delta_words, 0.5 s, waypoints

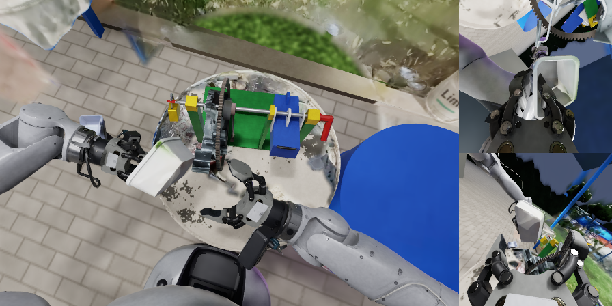R -31 497 77, -90 -27 35, 44 -55 70, 112. L -157 564 127, 93 25 -27, 37 -60 71, 9. Camera 805, 0 96 28, 100 0 0

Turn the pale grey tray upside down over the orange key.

R left 12 up 4 away 2 tipaway 0 open 1 L right 18 up 15 near 13 tipnear 4 ccw 2 tipright 2 close 9
